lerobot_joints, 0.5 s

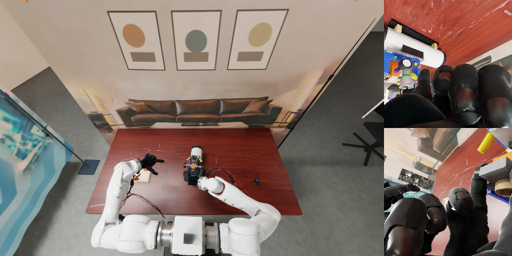R joints -63 -47 32 -120 -159 -25 -19, 422 1 226, 93 -11 -35, -9 -99 7, 24, tips -52 -135 168, -24 -166 160, -30 -151 102, -14 -149 95, -2 -130 70. L joints 94 -43 -102 -112 34 -37 -43, 412 254 246, -14 -40 -91, 94 -34 0, 73, tips -58 112 204, -35 196 198, -1 133 118, 2 131 100, 14 126 83. Camera -71 -30 1282, 63 4 -77, 4 -100 -2
{"right_j1.pos": -63.0, "right_j2.pos": -47.0, "right_j3.pos": 31.6, "right_j4.pos": -120.1, "right_j5.pos": -158.6, "right_j6.pos": -25.0, "right_j7.pos": -19.1, "right_grip.pos": 25, "right_thumb_x.pos": -52.4, "right_thumb_y.pos": -135.5, "right_thumb_z.pos": 167.6, "right_index_x.pos": -24.4, "right_index_y.pos": -165.5, "right_index_z.pos": 159.8, "right_middle_x.pos": -30.2, "right_middle_y.pos": -150.7, "right_middle_z.pos": 101.8, "right_ring_x.pos": -13.8, "right_ring_y.pos": -149.1, "right_ring_z.pos": 95.1, "right_little_x.pos": -2.5, "right_little_y.pos": -130.1, "right_little_z.pos": 69.8, "left_j1.pos": 93.5, "left_j2.pos": -43.1, "left_j3.pos": -101.6, "left_j4.pos": -112.4, "left_j5.pos": 33.8, "left_j6.pos": -36.9, "left_j7.pos": -42.8, "left_grip.pos": 79, "left_thumb_x.pos": -57.6, "left_thumb_y.pos": 112.4, "left_thumb_z.pos": 203.8, "left_index_x.pos": -34.8, "left_index_y.pos": 196.4, "left_index_z.pos": 198.4, "left_middle_x.pos": -0.9, "left_middle_y.pos": 133.1, "left_middle_z.pos": 117.8, "left_ring_x.pos": 2.3, "left_ring_y.pos": 131.3, "left_ring_z.pos": 99.7, "left_little_x.pos": 14.2, "left_little_y.pos": 125.9, "left_little_z.pos": 83.2}

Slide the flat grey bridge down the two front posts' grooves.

{"right_j1.pos": -61.9, "right_j2.pos": -46.2, "right_j3.pos": 28.0, "right_j4.pos": -118.6, "right_j5.pos": -158.9, "right_j6.pos": -21.9, "right_j7.pos": -16.6, "right_grip.pos": 18, "right_thumb_x.pos": -52.8, "right_thumb_y.pos": -136.0, "right_thumb_z.pos": 167.5, "right_index_x.pos": -24.8, "right_index_y.pos": -166.3, "right_index_z.pos": 160.2, "right_middle_x.pos": -30.2, "right_middle_y.pos": -150.7, "right_middle_z.pos": 101.8, "right_ring_x.pos": -13.8, "right_ring_y.pos": -149.1, "right_ring_z.pos": 95.1, "right_little_x.pos": -2.6, "right_little_y.pos": -130.1, "right_little_z.pos": 69.5, "left_j1.pos": 93.5, "left_j2.pos": -43.1, "left_j3.pos": -101.6, "left_j4.pos": -112.4, "left_j5.pos": 33.8, "left_j6.pos": -36.9, "left_j7.pos": -42.8, "left_grip.pos": 81, "left_thumb_x.pos": -57.4, "left_thumb_y.pos": 112.5, "left_thumb_z.pos": 203.8, "left_index_x.pos": -34.0, "left_index_y.pos": 195.6, "left_index_z.pos": 198.4, "left_middle_x.pos": -0.9, "left_middle_y.pos": 133.1, "left_middle_z.pos": 117.8, "left_ring_x.pos": 2.2, "left_ring_y.pos": 131.4, "left_ring_z.pos": 99.6, "left_little_x.pos": 14.3, "left_little_y.pos": 125.8, "left_little_z.pos": 83.4}
